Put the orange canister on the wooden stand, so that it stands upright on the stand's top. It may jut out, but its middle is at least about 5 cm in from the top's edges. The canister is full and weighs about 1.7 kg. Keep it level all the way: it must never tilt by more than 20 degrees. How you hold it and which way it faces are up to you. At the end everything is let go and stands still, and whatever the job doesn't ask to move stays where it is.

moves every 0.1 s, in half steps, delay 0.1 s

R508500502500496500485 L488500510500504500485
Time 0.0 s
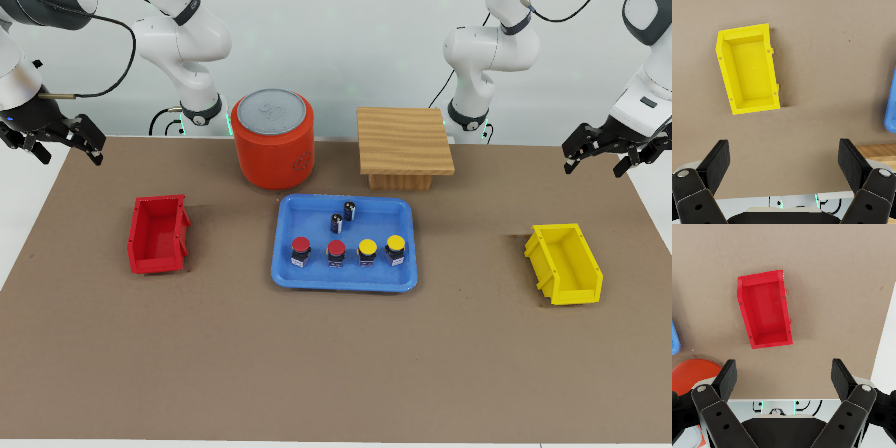C554 R389641377502599511400502502088e399583487 L620643380499600506400498505088e610583495

R514500504500492498485 L478500520498508498485
R532502508502484496471 L452500542496516498472
R548504512502476494484 L432500564494524496486
R568510520504468492471 L404500594490534494472
R584514526504460490484 L388500616488540492486
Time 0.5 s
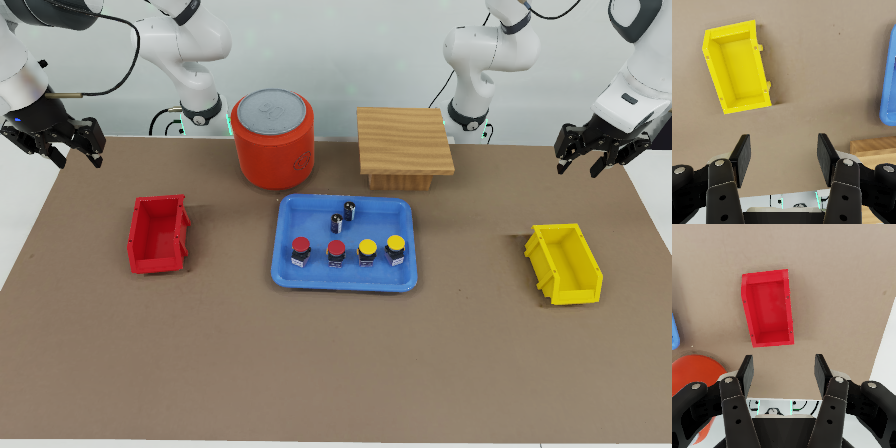C554 R392641377502599512400503496059e400583487 L613643384499600506401498512058e610583499

R592520532506456488471 L376504634484546490472
R596522538506452486484 L372508644484548490486
R596526540506452486471 L374512646482550490472
R594530544504450484483 L376516644482550490485
R590532544504450484471 L380520638482550490472
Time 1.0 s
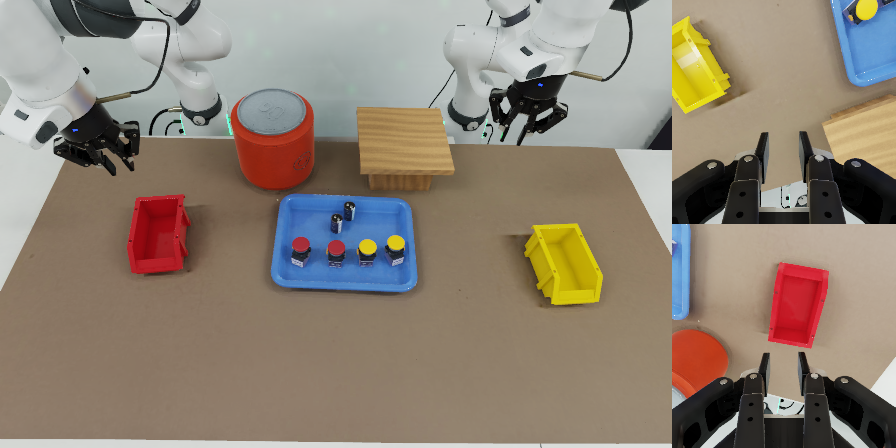C554 R408646380504598517405509469023e402583487 L586643405503600501408503538022e610582521

R588536544504452484483 L380522634482550490485
R586540542502452484486 L380524630482552492486
R586542538500452484500 L378526628482552492500
R584546538500452484500 L376528626482550494500
R582548538500452484500 L372528626482550496500
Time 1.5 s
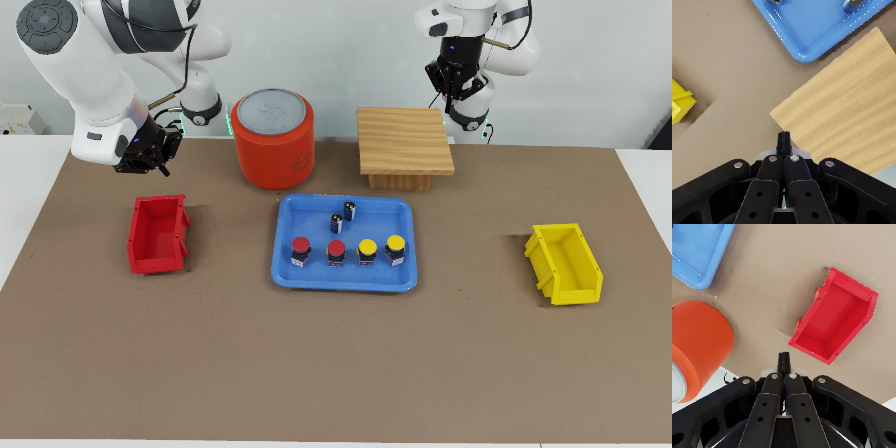C554 R422653385505597523418517445000e404582488 L563646427508599493422511562000e614585537

R580550538500452484500 L370530626484550498500
R578554538500452484500 L368532624486548498500
R574556538500452484500 L368536622488548498500
R574560536502452484500 L366538620488546498500
R572562536502452484500 L364542618488546498500
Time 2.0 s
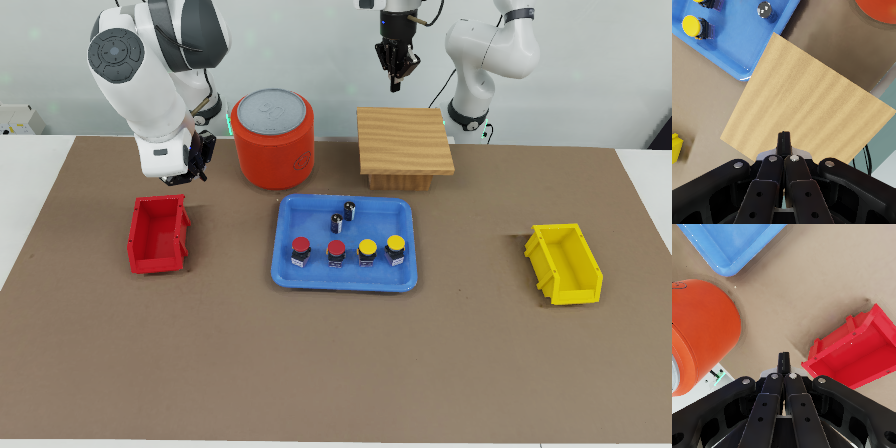C554 R437664392504596528442525422000e406582488 L535652451509598480450521584000e618588543

R570566534502452484500 L360546616490546498500
R568570532502452484500 L356556612492546498500
R566574532504452484500 L354560610492544498500
R564578532504452484500 L352566604494544496500
R562578532504452484500 L348566600492544496500
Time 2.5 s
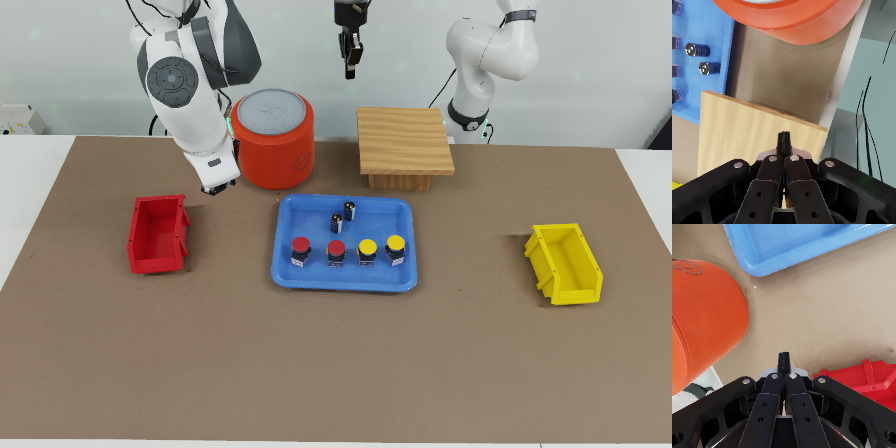C554 R448676399502595531470531410000e408583487 L510661473504596471479529593000e615587541

R560580532504456486500 L348574590492540494500
R556582534504462486500 L346582586494536496500
R552582536502474490500 L350596576498524498500
R546582538502486492500 L354608564502512500500
R540578538500492494500 L370616542506504502500
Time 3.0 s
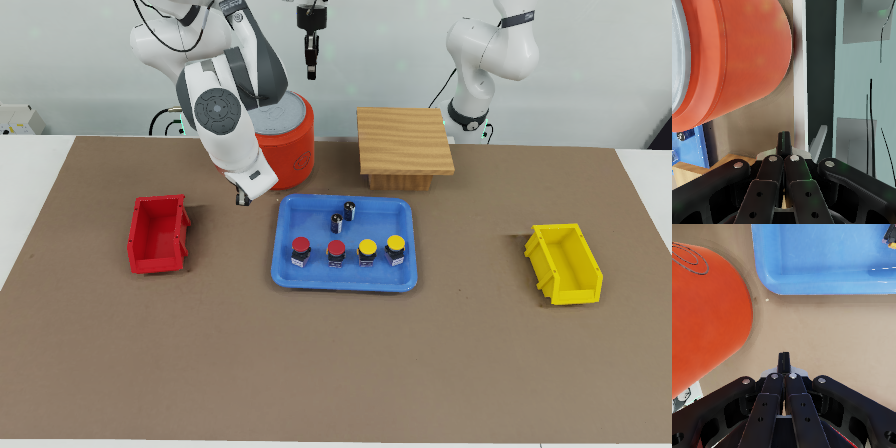C554 R457691405499594534494534406000e411584484 L485677490500593463503537593000e600584527

R534572538500496494500 L382622530510500502500
R528564534500498494500 L404618512510500502500
R522556532500500494500 L424614500510498502500
R518546526 L446596496508498502500
R518540522 L460576490
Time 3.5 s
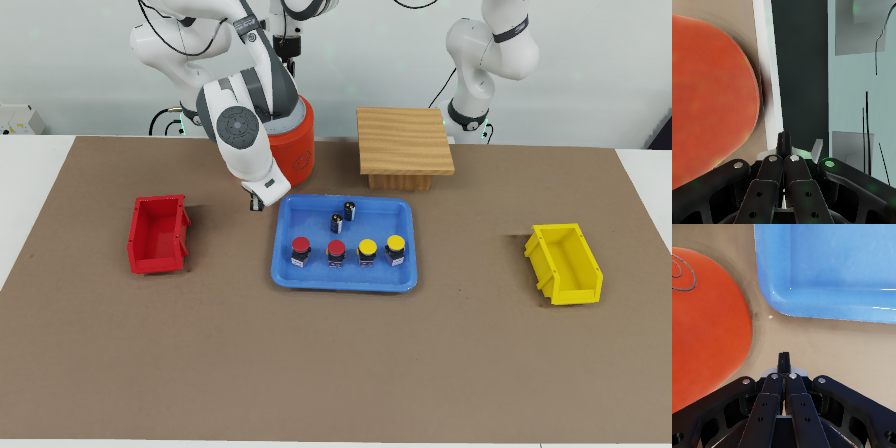C554 R460703411499594535496535406000e413585483 L470699493500594465504535594000e579588501

R516532518 L472550488
R518526514 L478532488
R516518510 L482512492496500506500
R516512506 L484502496494500506500
R516510504 L484496498494500506500
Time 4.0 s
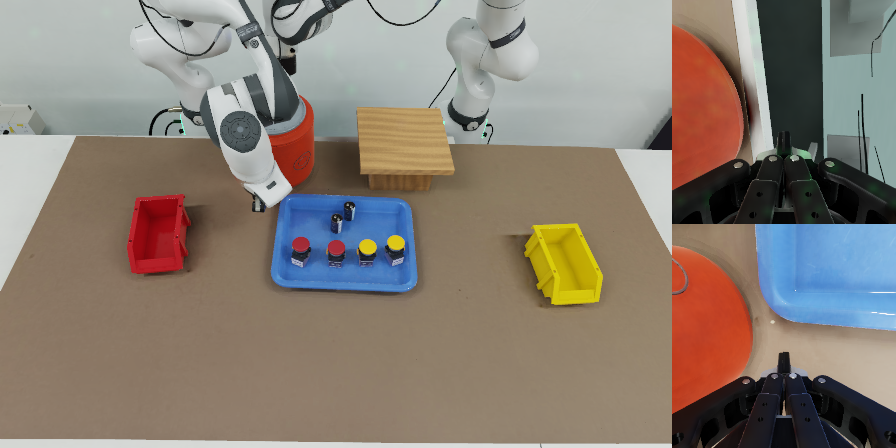C554 R460707414499594535496535406000e413585483 L467709491501595468504532595000e572593492

R516508502 L486496500494500504500
R516508502 L486496498496500504500
R514506502 L488496498
R508506502 L490496498
R504504500 L492498498
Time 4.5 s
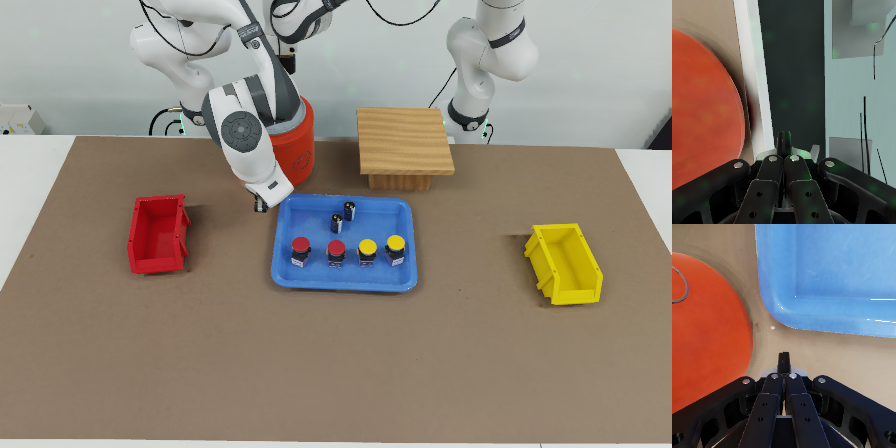C554 R462707414501594535496535406000e413585483 L466708491500594467504533594000e572593493

L496498500
hold
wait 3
R498498508 L498500488
R498498516 L498500476
R496498522 L496500466
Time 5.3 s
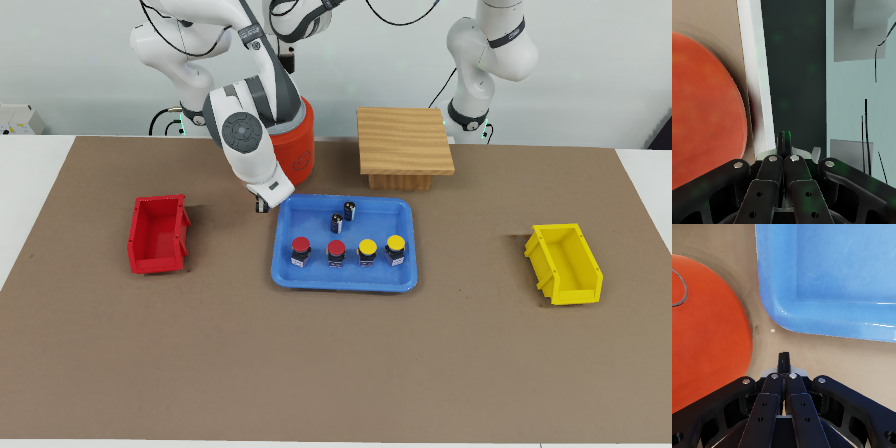C554 R463708414501594535497535406000e413585483 L465708491499594466503534594000e571593493

R496496526 L496500464
R496494524 L496500470
R496490526 L498500474
R494488526 L500500476
R494486524 L500500482
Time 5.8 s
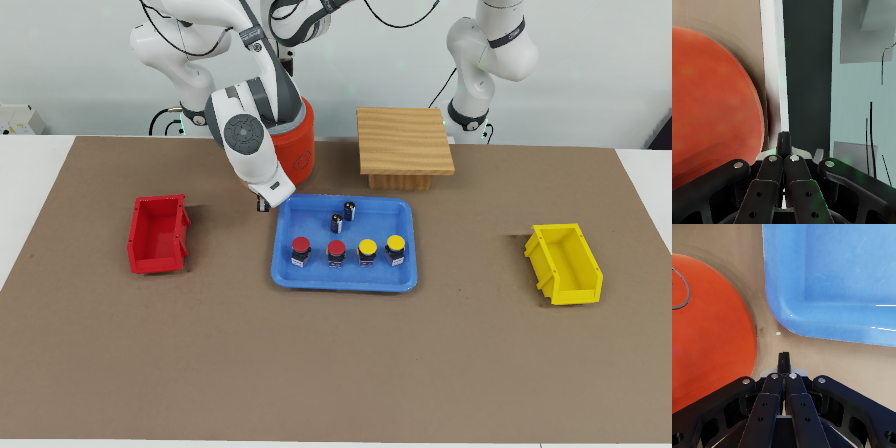C554 R463710417501593536497536407000e414585483 L465708485499594465501535594000e572593492

R494484524 L500500482500504498500
R494482524498500502500 L500500482
R494482524 L502500480
R494482524 L502500476
R492482522 L504500476
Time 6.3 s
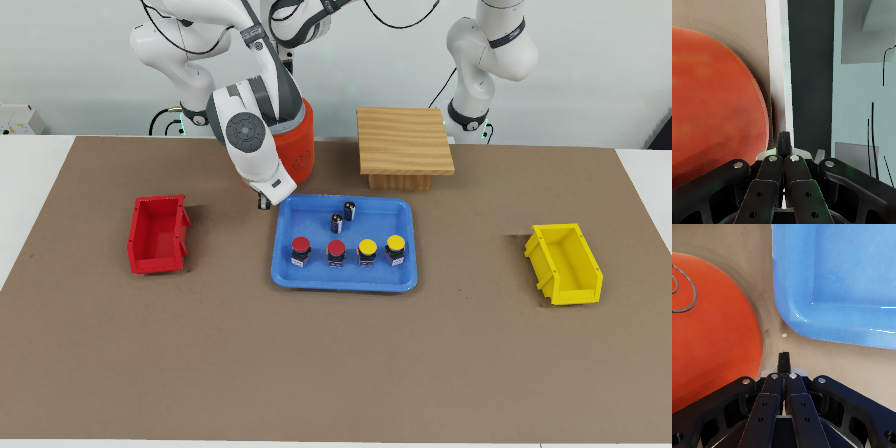C554 R463710419501593537497537407000e413584484 L464708484498594465501535594000e572593492

R492482518 L504500476
R492482516 L504500476
R492482514 L504500476
R494482514 L504500476
R494484514 L504500478
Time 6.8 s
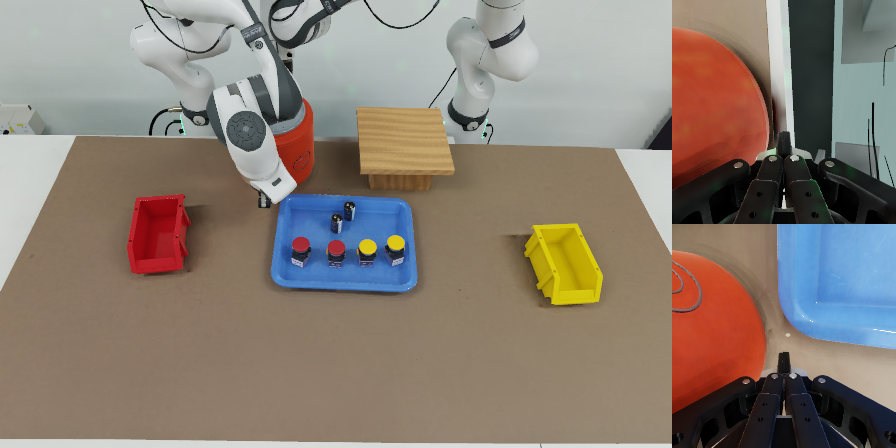C554 R463710420501593536498536407000e413584485 L464708484498594465502535594000e572593492

R494486516 L504500480
R492488518 L504500480
R492488520 L504500480
R492488520 L504500480
R492490520 L504500480
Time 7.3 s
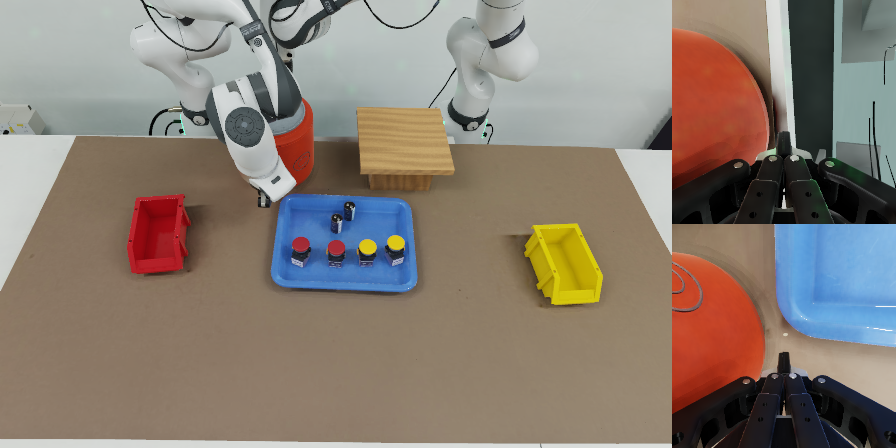C554 R463709419501594534497535406000e413584486 L464708484498594465503535594000e572593492

R492490520 L504500480
R494490520 L504500480
R494490520 L504500480
R494490520 L504500480
R494490520 L504500480
R492490528504500502500 L502498470500498498500
R492490536506500504500 L502498458
R492488544508498504500 L502492448496498498500
R494486552508498504500 L502488436
R494484560510498504500 L500482426494496498500
R496480566510498504500 L498474416492496500500
R498470572512498504500 L498464408490496500500
R500462576512498504500 L498452402488496500500
R502454578512496504500 L500442400488496500500
R504448580514496506500 L500432400488496502500
R506444584516496506500 L504422400488496500500
R508442588518496506500 L510414400488494500500
R512436590518496506500 L518404398488494500500
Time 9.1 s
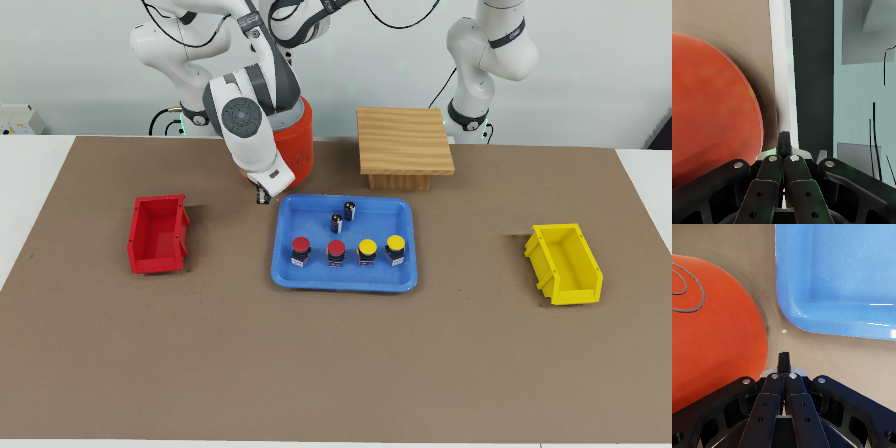C554 R463705418502595532498532405000e412583489 L463707483498594466503535594000e572593492

R518434592518498508500 L526394396486494500500
R516446594520498508500 L528400396484494500500
R520444594520498508500 L534396398482494500500
R524440596520498508500 L540394398482492498500
R522450596520498508500 L542404398482492498500
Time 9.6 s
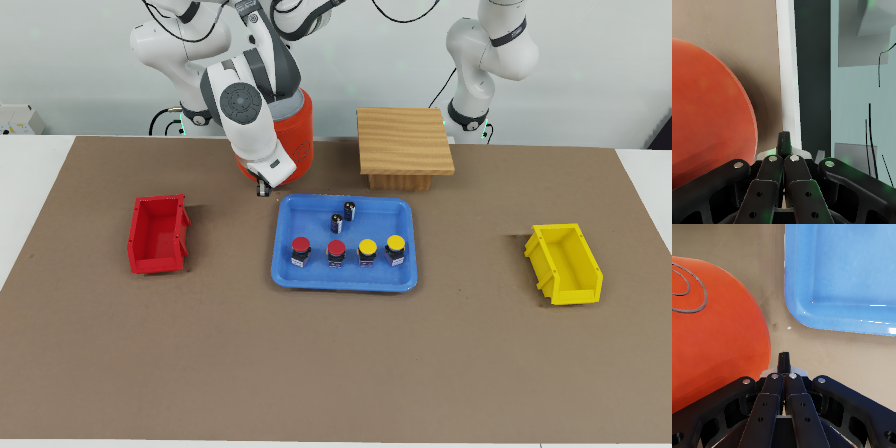C554 R464698417502595532499532405000e411582491 L463700483496594467503533594000e575591494

R528442594520500508500 L548400398482492498500
R530434596518500508500 L554396400484494498500
R526444594518500508500 L552406400484494496500
R530436594518500508500 L556402398482494496500
R524448596520500510500 L552416398482494498500
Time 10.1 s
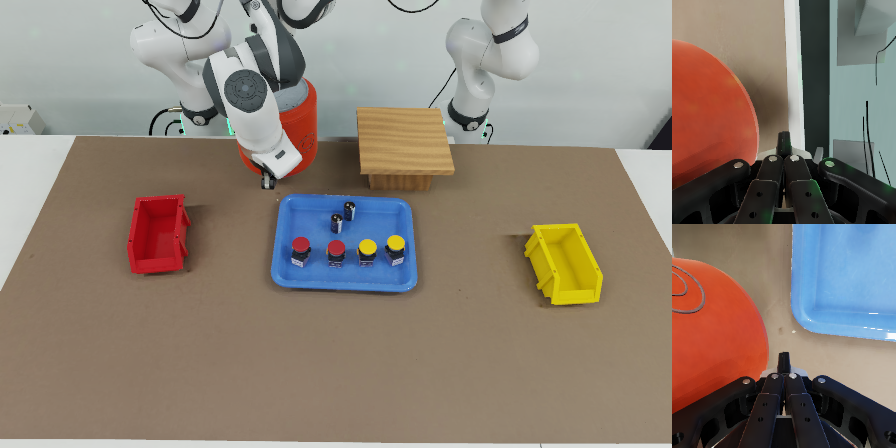C554 R468691417503595532499532405000e411582493 L465693484497595468503532595000e579588499

R528440596520500510500 L556410400482494498500
R536432596520500510500 L564404402484494498500
R532440594518500510500 L558412402484494498500
R538434594518500508500 L564406400482494498500
R542430594518500508500 L570402402482494498500
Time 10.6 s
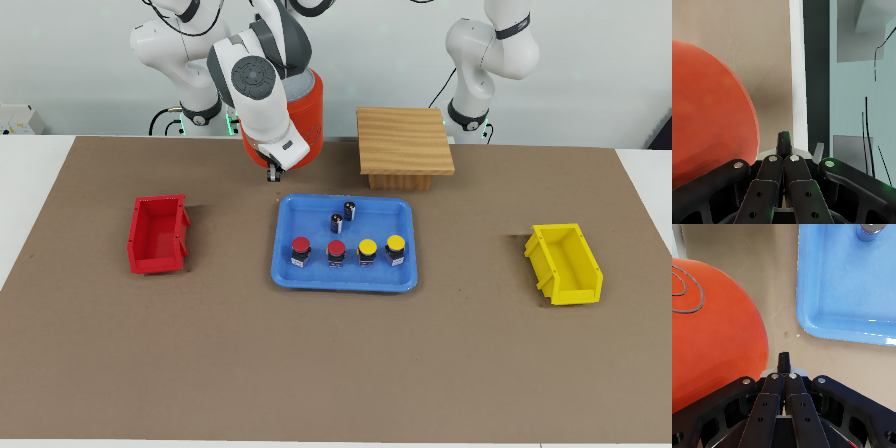C554 R471686417503595532499532405000e411582493 L469687484497595468503532595000e584585506

R534440596518500508500 L564414402484494498500
R540434594518500510500 L570410402484494498500
R546430594518500510500 L578408402484494500500
R540440592518500510500 L570418402484494500500
R546438592518498510500 L576414402484492500500
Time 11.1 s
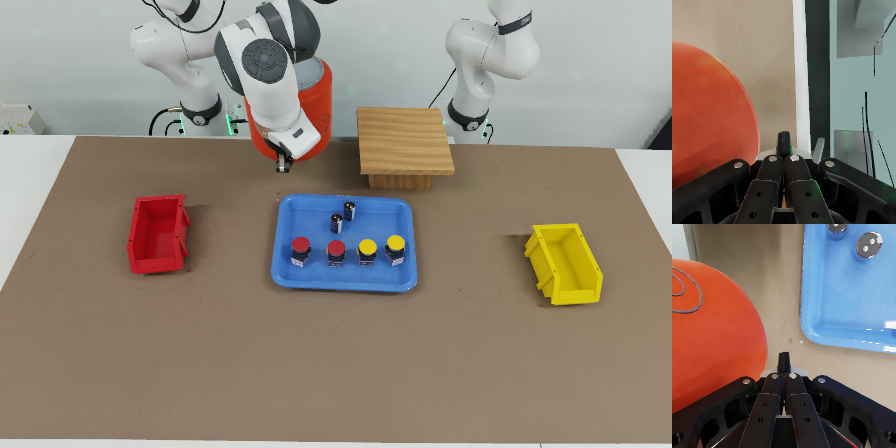C554 R477678418503595531499531405000e412582494 L475679484497595468504532595000e591583515

R554438594520498510500 L582412404484492500500
R546450596520498510500 L572422404486494500500
R554448594522498510500 L578418404484494500500
R564452594522498510500 L586418404486494500500
R556460594522498510500 L576426404486494502500
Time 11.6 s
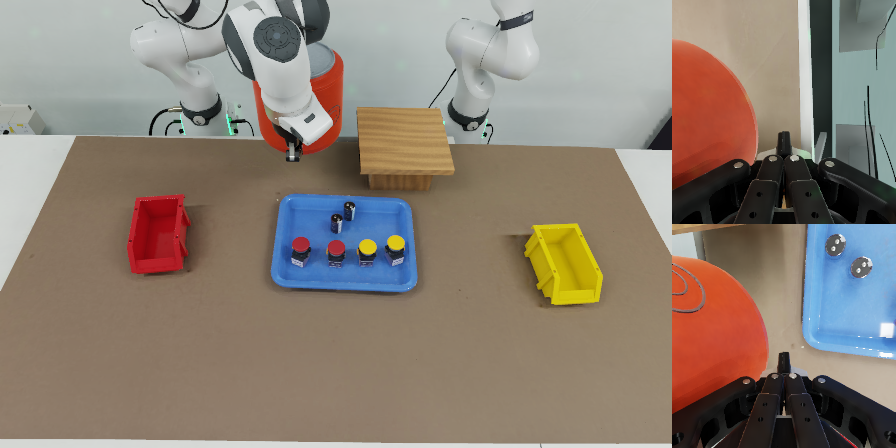C554 R483671418503595530499530405000e412582494 L481674485497594467504533594000e598583524

R564460594522498510500 L582424404486494502500
R570460594522498510500 L588426406488494502500
R580456596522498510500 L598426408488494502500
R566462596522498512500 L586434408488494502500
R570464596524498512500 L590438410488494504500
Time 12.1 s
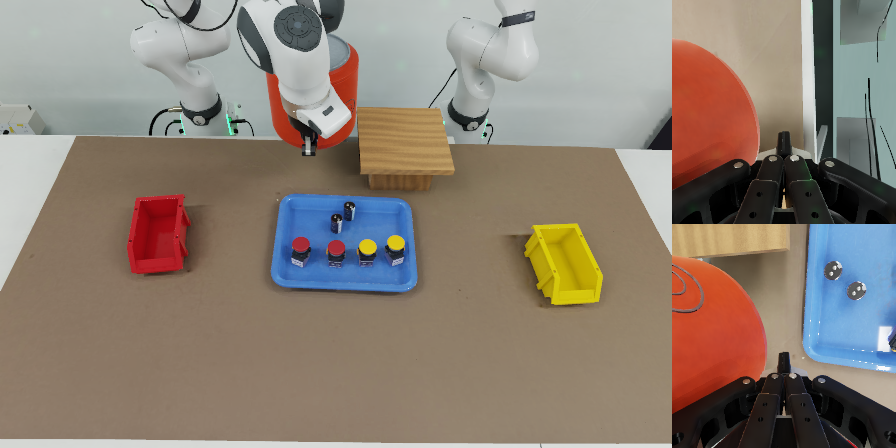C554 R491667418504595529500529404000e415583491 L490669485498594466504534594000e606583532

R574466598522498512500 L592440412488494504500
R584466596522498512500 L602446414490494504500
R590466596522498512500 L608448414490494504500
R592468596522498512500 L610452416490494504500
R590472594520498512500 L610456418490494504500
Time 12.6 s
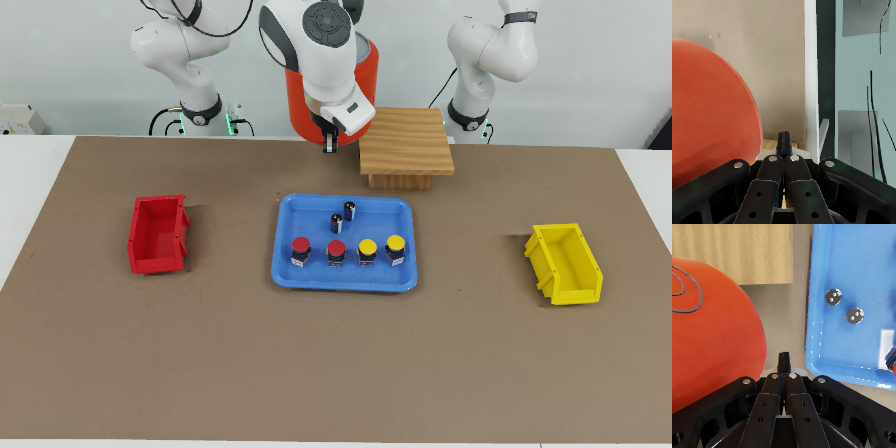C554 R502665418505595531499531405000e419585485 L501666485498594466504534594000e616586539

R590476594520496512500 L608462420490496504500
R586480594518496512500 L606468422492496504500
R584484592518496514500 L602472424492496506500
R582486590518496514500 L600476426492496506500
R578488590516496514500 L596480428492496506500
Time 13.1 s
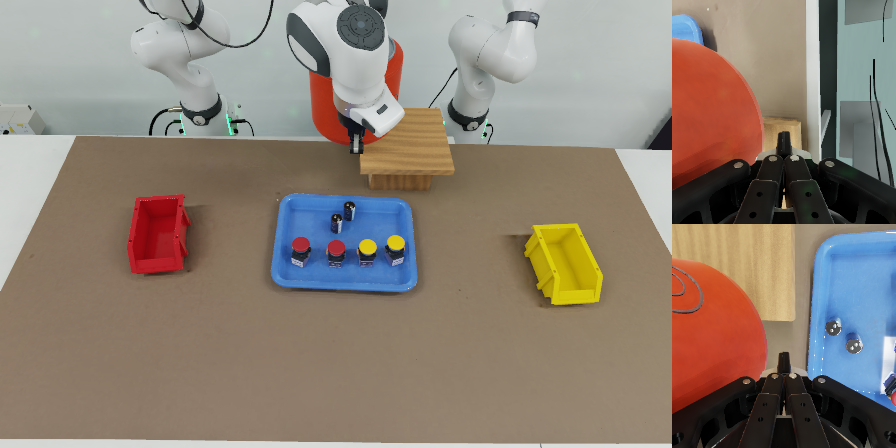C554 R515665419506594532499532405000e425589479 L514666485499594465504535594000e628590545

R576490588516494516500 L594482430492496506500
R572494588514494516500 L590484432492496506500
R568494586514494516500 L586486432492496506500
R564498586514496516500 L582490434492496506500
R560498586514496516500 L576492436492496506500
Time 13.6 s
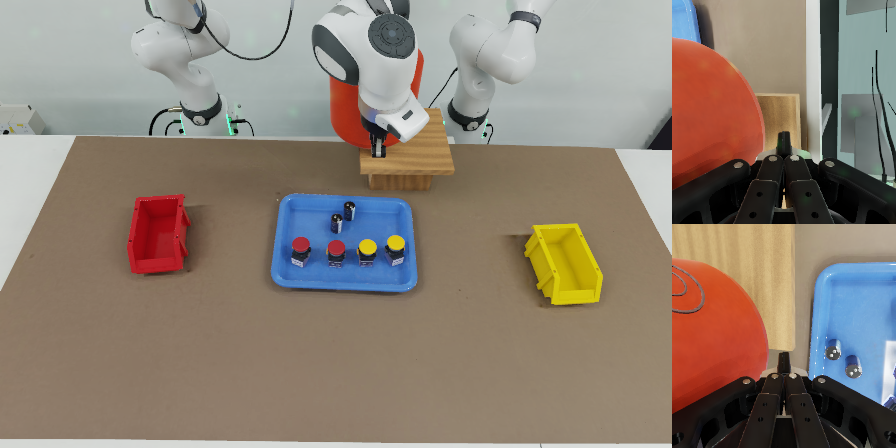C554 R526667419506594533499533406000e431594474 L525668485499593464504536593000e638595549

R554500584514496514500 L570494438494496506500
R550502582512496514500 L566494440494496506500
R544502582512496514500 L558494442494496506500
R540502580512496514500 L552494444494496508500
R536502580512498514500 L544494446494498508500
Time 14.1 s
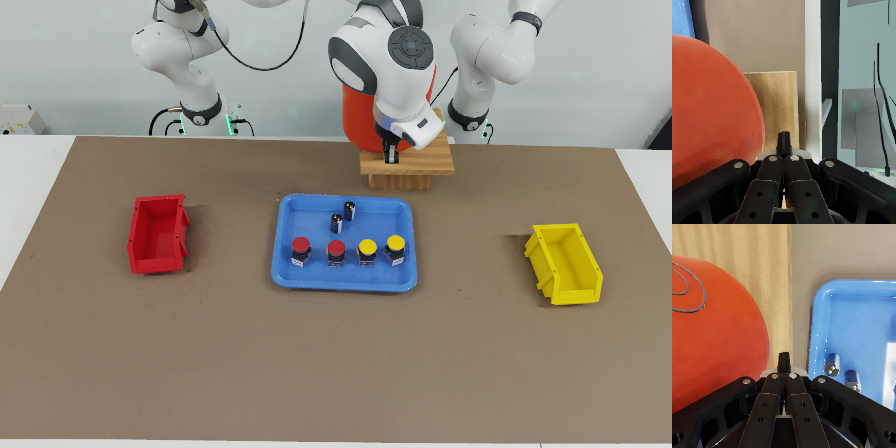C554 R533671419505594534499534406000e435598470 L532672484500593464503536593000e644600551

R532502578512498512500 L536494446492498508500
R528502574510498512500 L528492446492498508500
R524502572510498512500 L522492448492498508500
R524502572508498512500 L516490448492498510500
R524504572508498512500 L514490448494498510500
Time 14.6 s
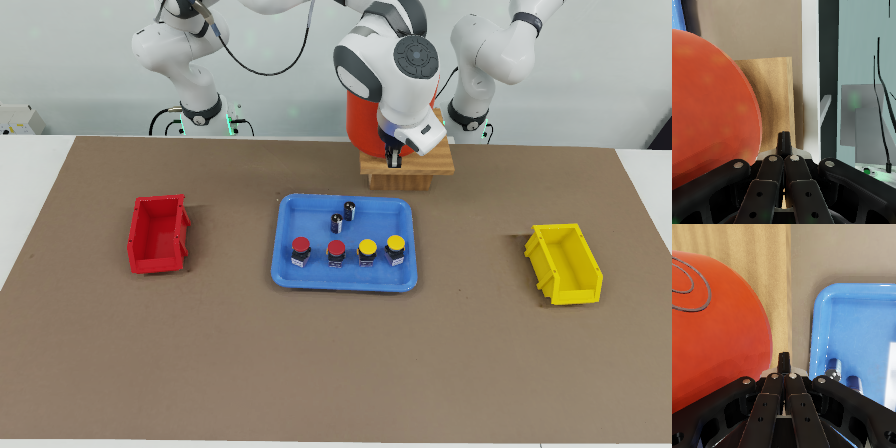C554 R534674420505594535499535406000e437600469 L536676485501594465504535594000e647601552

R522506558506498510500 L514490458494498508500
R518508548506500510500 L514490464496498508500
R516508540504500510500 L512488470496498508500
R514508532504500510500 L510488476496498508500
R512506528502500508500 L508486478496500508500
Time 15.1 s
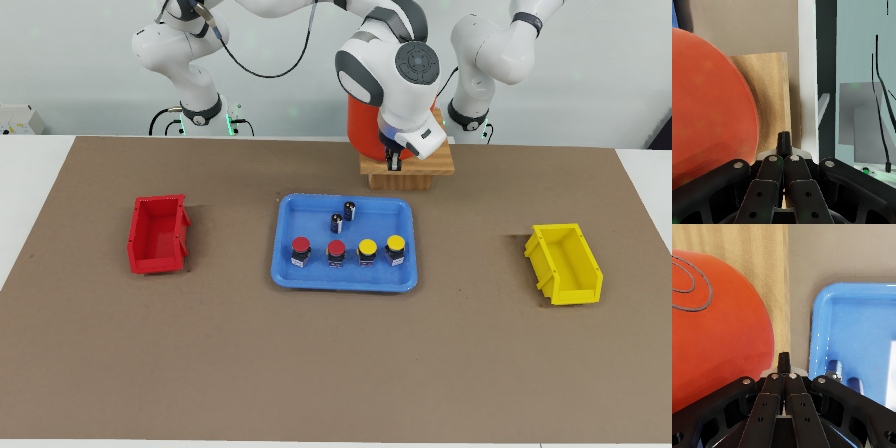C554 R534676420504594535499535406000e438600469 L537679485502594466504534594000e647601551

R512504522502500508500 L506486482496500508500
R512504516500500508500 L506488486498500508500
R510506512500500508500 L506490490498500508500
R510508506498502508500 L506492494500500508500
R510508508500502506500 L508492494498500506500
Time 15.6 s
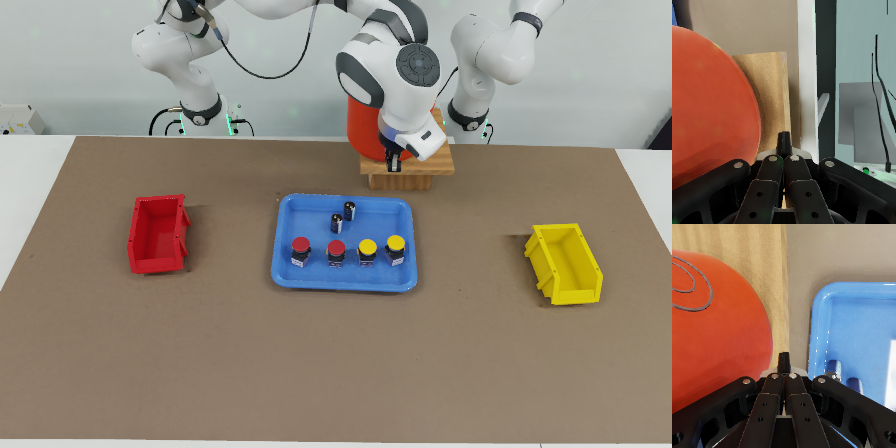C554 R534677419503594535499535406000e438601468 L537679485502594466504534594000e647601551

R510506508500502506500 L508494494498500506500
R510506510500502506500 L508494494498500506500
R510506510500502506500 L508494494498500506500
R510506510500502506500 L508494494498500506500
R510506510500502506500 L508494494498500506500
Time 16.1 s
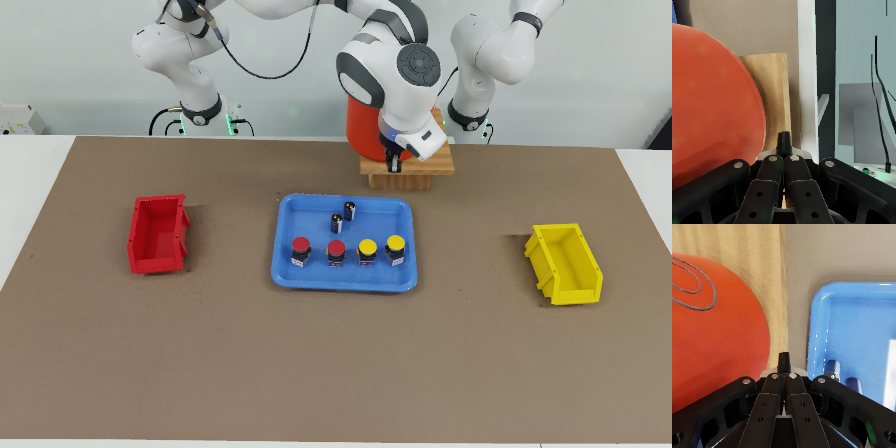C554 R534677419503594535499535406000e438601468 L537679485501594466504534594000e647602551

R510506510500502506500 L508494494498500506500
R510506510500502506500 L508494494498498506500
R510506510500502506500 L508494494498498506500
R508506510500502506500 L508494494498498506500
R510506510500502506500 L508494494498498506500
R510506510500502506500 L508494494498498506500
R510506510500502506500 L508494494498498506500
R508504494500502506500 L508492508498498506500
R506500480500502506500 L510490522498498506500
R500490454500502506514 L510480546498498506514
R492480428502502506513 L512474570500498504513
R478472410500502506540 L512466590502498502540
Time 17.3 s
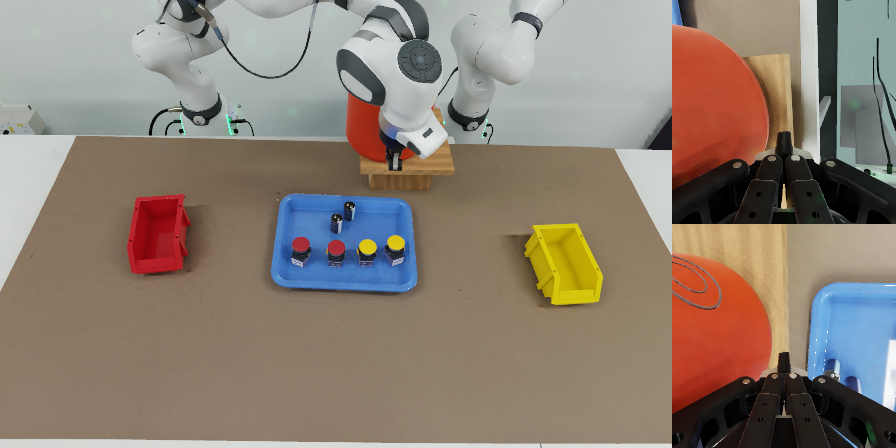C554 R534675419503594535499535406006e438601468 L537677485500594465504535594008e649603552

R466472398500502506533 L512456598502498502530
R456472402500502508540 L510446590502496502540
R452470412500500506540 L510442582502496502540
R458478428498498506540 L510450566502496502540
R464486442498498506539 L508462554504496502538
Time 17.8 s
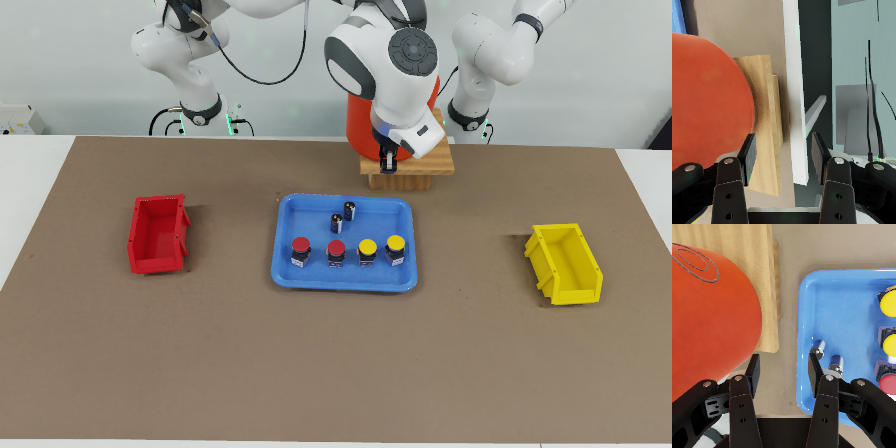C554 R529664409504593536497536407055e438604464 L537666496498593464505536593056e654607553

R474502454498498508527 L508482544504496500525
R482516460498498508515 L508498538504496500512
R486524462498498508500 L508506534504494500500
R488528462498498508500 L510510532504494500500
R488530462498498508500 L510510532504494500500
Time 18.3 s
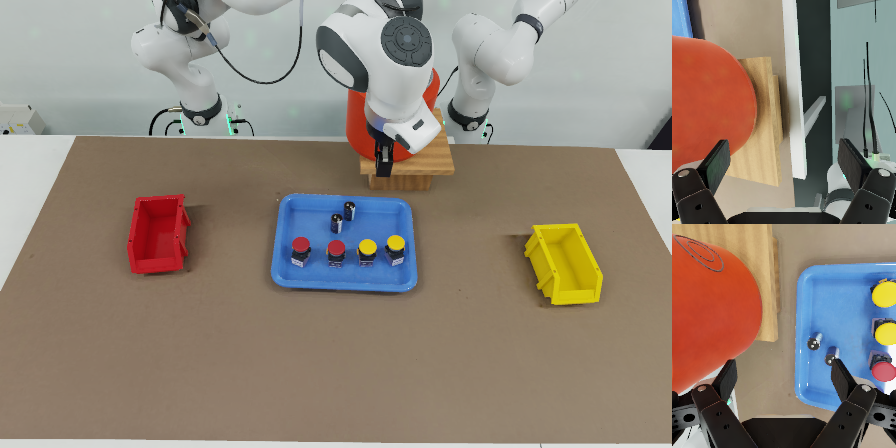C554 R526659407504593536498536407087e438605463 L537662498498593464505536593087e655608553

R488528462496498508500 L510510532504496500500
R494524466 L508508528
R502514474 L506504520
R504502482 L504502510
R506492490
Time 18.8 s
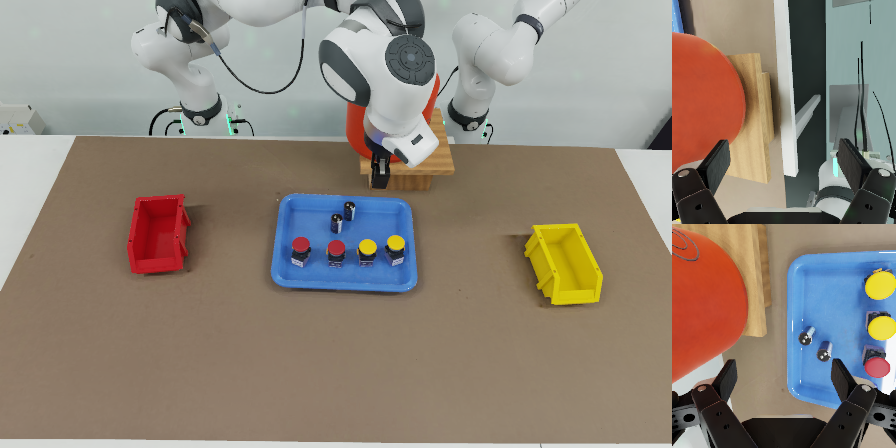C554 R524664404500593536497536407087e439608461 L538663502499594465503535594087e655609553

R504486496
R500488500 L500504498
R498494502 L500504498
R496500502 L500504496
R496502502 L500504496
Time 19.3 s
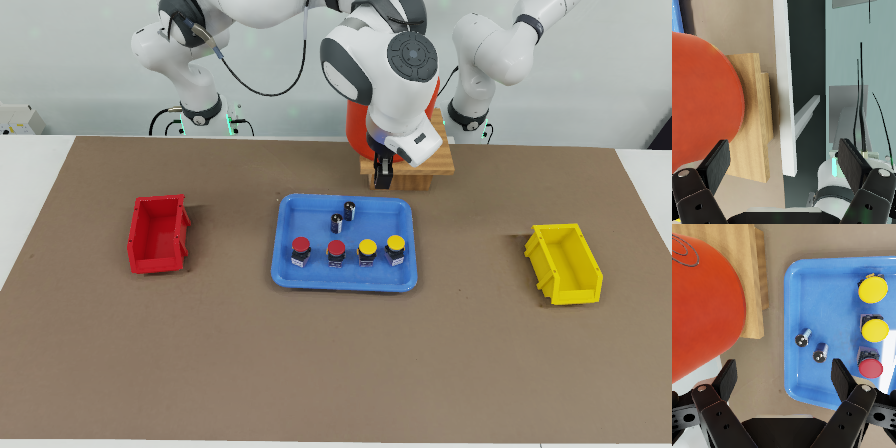C554 R525663402501594535497535406087e440609460 L538662502498594465503535594087e656609553

R496502502 L500504496
R496502504
R496502504
R496502504
R496502504
R496500504
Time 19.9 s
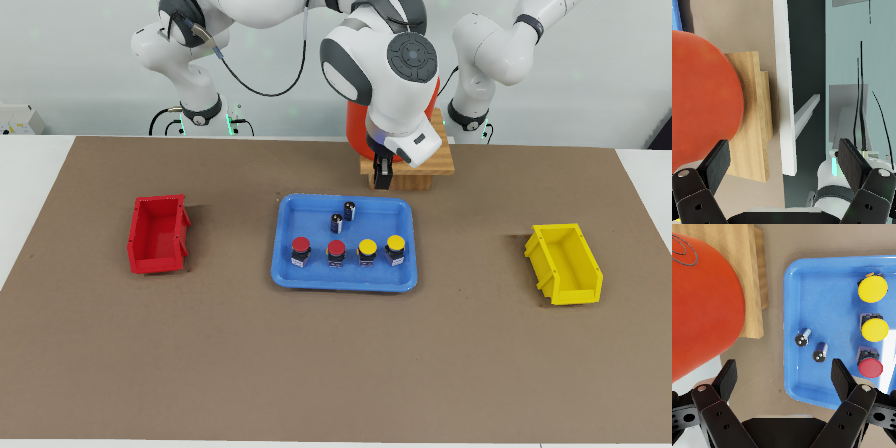C554 R525663402500594535497535406087e440609460 L539663502499594465503535594087e656609553

R498500502
R498498502
R498496502
R498496500
hold
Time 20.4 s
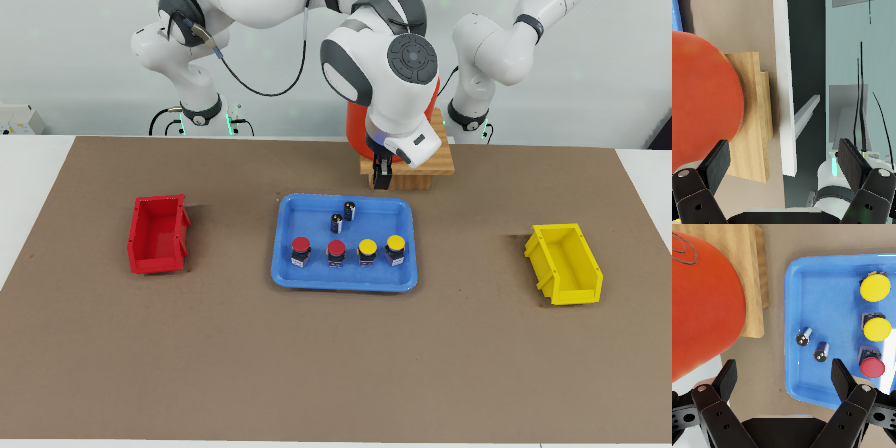C554 R525663403500594535497535406087e440609460 L539663502498594465503535594087e656609553

hold
hold
R502502498
R502502498
hold
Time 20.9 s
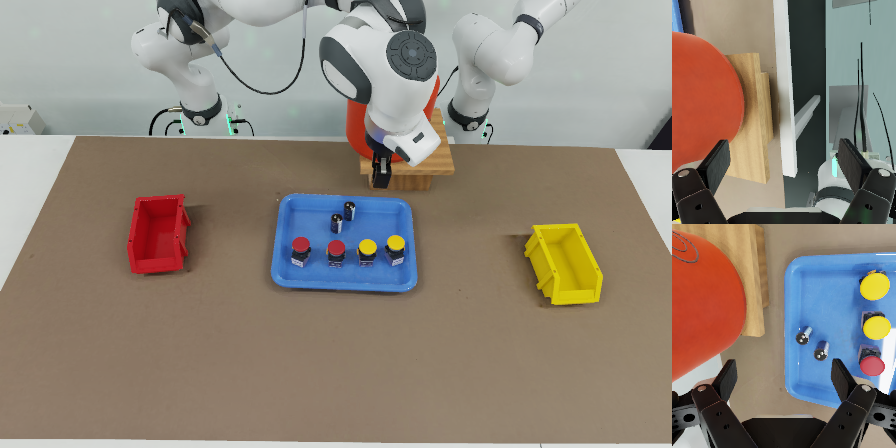C554 R525663403500594534497534406087e440608461 L538663502498594465503535594087e656609553

hold
hold
hold
hold
hold
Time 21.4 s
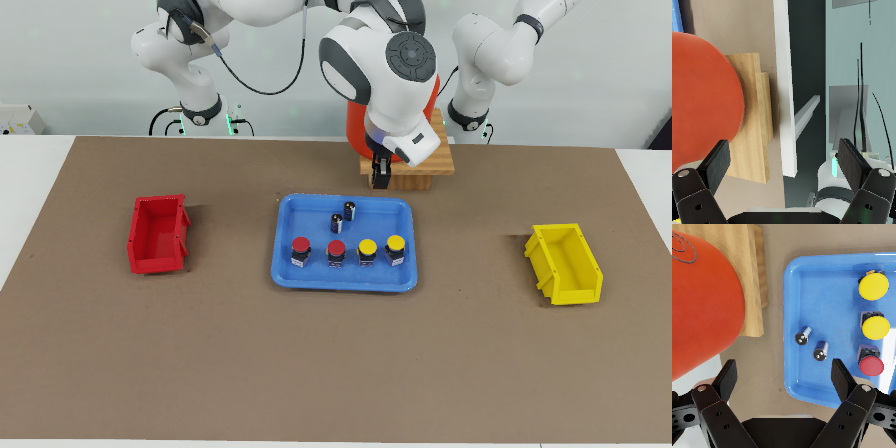C554 R525663402500594534497534406087e440608460 L539663502498594465503535594087e656609553

hold
hold
hold
hold
hold
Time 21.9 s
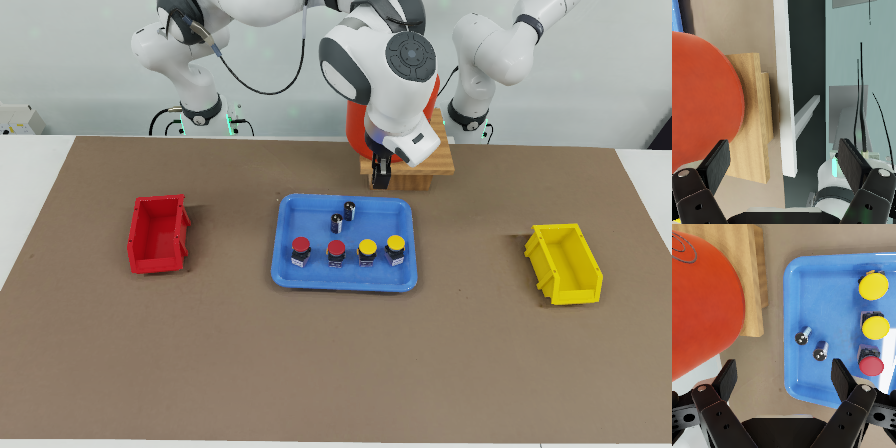C554 R525663402500594534497534406087e440608460 L539663502498594465503535594087e656609553

hold
hold
hold
hold
hold
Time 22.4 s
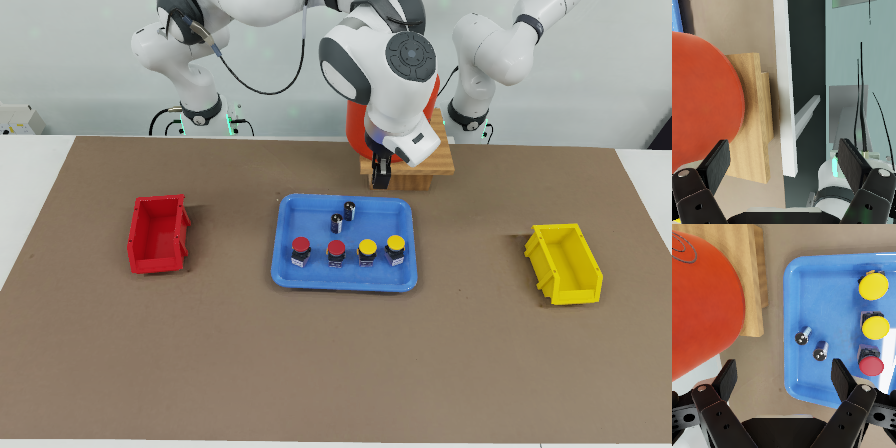C554 R525663402500594534497534406087e440608460 L539663502498594465503535594087e656609553

done
